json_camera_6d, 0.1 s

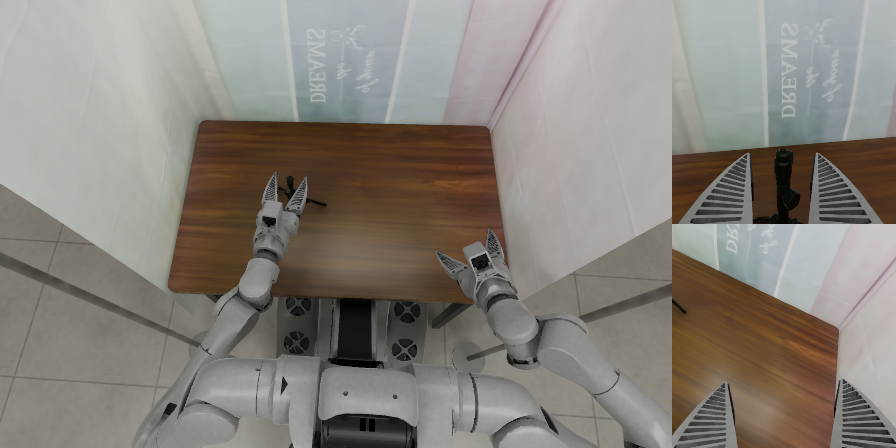R 307 50 1060, -2 -43 90, 90 -41 -17, 119. L -122 -114 1175, 16 -79 60, 99 16 -6, 70. Camera 1224, 0 -38 -93
{"right": {"position": [0.307, 0.050, 1.060], "rotation": [-0.444, -0.802, -0.399, 0.896, -0.410, -0.173], "gripper": 0.119}, "left": {"position": [-0.122, -0.114, 1.175], "rotation": [0.046, -0.597, -0.801, 0.986, 0.156, -0.059], "gripper": 0.070}}

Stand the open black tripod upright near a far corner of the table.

{"right": {"position": [0.307, 0.050, 1.060], "rotation": [-0.444, -0.802, -0.399, 0.896, -0.410, -0.173], "gripper": 0.119}, "left": {"position": [-0.123, -0.114, 1.176], "rotation": [0.046, -0.598, -0.800, 0.986, 0.155, -0.059], "gripper": 0.030}}
